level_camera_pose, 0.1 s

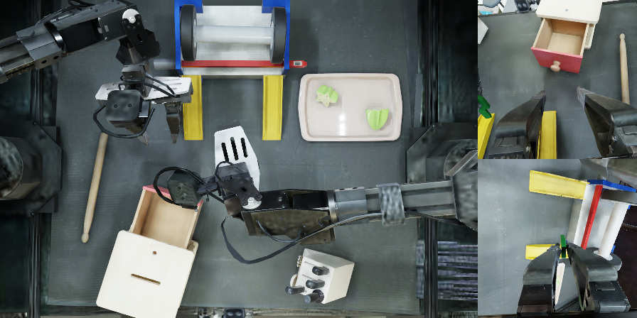R -5 698 55, -18 83 52, -18 -55 82, 5. L -132 694 57, 10 65 -75, -99 10 -4, 41. Camera 854, 1 100 3, 100 -1 0
R499674264482583552482445582005 L467673264510565425401510496041

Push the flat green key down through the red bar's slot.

R499675264482583552482445582000 L460680261501573432401510509042
